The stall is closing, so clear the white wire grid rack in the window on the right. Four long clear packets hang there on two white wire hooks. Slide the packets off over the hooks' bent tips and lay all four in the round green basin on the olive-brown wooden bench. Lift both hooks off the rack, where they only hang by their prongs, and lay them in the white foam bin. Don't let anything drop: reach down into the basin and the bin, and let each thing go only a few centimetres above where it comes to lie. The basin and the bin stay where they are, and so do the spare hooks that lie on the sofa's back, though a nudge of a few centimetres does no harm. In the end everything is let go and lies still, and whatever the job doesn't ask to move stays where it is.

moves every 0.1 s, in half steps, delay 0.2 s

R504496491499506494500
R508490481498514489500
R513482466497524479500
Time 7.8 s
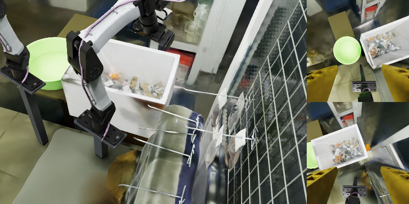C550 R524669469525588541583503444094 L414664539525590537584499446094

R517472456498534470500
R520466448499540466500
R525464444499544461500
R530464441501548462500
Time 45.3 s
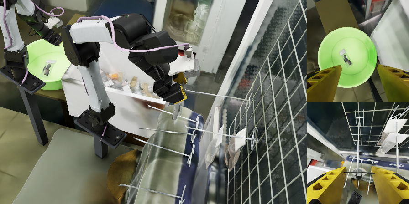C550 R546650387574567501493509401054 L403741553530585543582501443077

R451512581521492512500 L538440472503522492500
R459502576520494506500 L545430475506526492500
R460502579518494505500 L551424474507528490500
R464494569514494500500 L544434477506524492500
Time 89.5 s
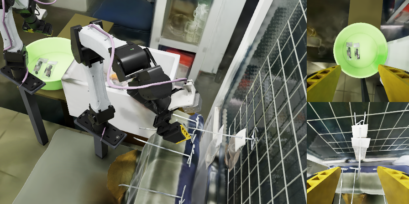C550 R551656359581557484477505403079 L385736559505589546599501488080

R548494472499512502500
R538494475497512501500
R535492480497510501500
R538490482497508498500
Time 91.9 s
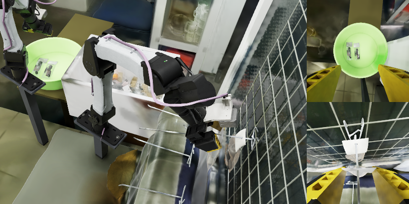C550 R570659352576561480471505404055 L385736559505589546599501488080

R501498498498500499495
R501498498498500499505
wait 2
R479502506 L508494496501504498500
R459504511 L514490493501510498500
R440508518 L521484490504516498500
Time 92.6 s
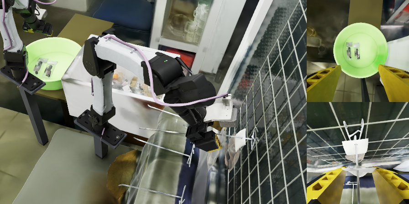C550 R570658351577561480471504404055 L385736559505589546599501488080

R423506526 L529476488505520496500
R419508528 L540470483508526496500
R421512529 L546470478506530494500
R421516529502496504500 L549472473504534493500
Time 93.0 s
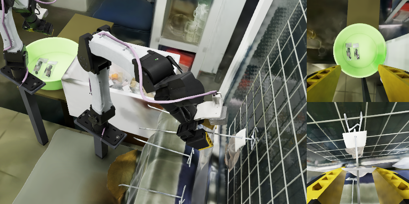C550 R564659353577560478470504405055 L387734559507588547599501484080

R422520530504496505500 L550474471502534494500
R429516532506496506500 L551474469502536494500
R437512533506496506500 L553474468504536493500
R440510532506496509500 L551472469504538493500
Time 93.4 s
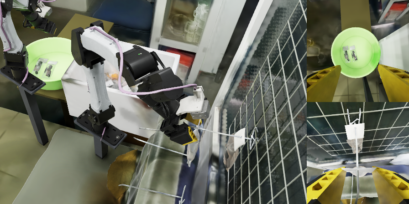C550 R555658355578558477470503405055 L392729557514586549596501472080

R436510535507496507500 L551470469504536493500
R437520552515492510500 L553472468503538492500
R439526570521488512500 L553470470503538492500
R442540591531488518500 L552468472506536492500
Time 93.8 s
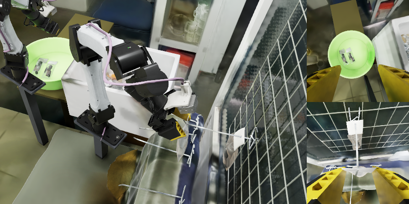C550 R546656358579557477471502404055 L399725552524585547589500455080

R444552614539488524500 L553462475507536493500
R449560627547484526500 L554458476508536491500
R466558624548482522500 L554458476508534491500
R473564621549480523500 L553460475508534491500
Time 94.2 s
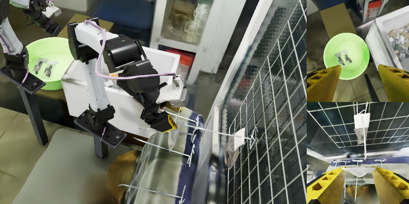C550 R541658366577562484474508404055 L406722547532584543581499442080

R474560622551480524500 L552462472507534490500
R472552623549482523500 L552462472507532490500
R470548622548484525500 L553462470507532490500
R465548621547486526500 L553464468507530490500
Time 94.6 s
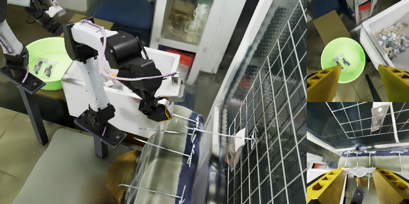C550 R538665381572570501481521404055 L412718543540583540572499430080

R462546619545488530500 L551464467508530488500
R460548615541490532500 L551464467506528487500
R458548611539492535500 L549464465505528489500
R452548605534494539500 L549466465505528489500
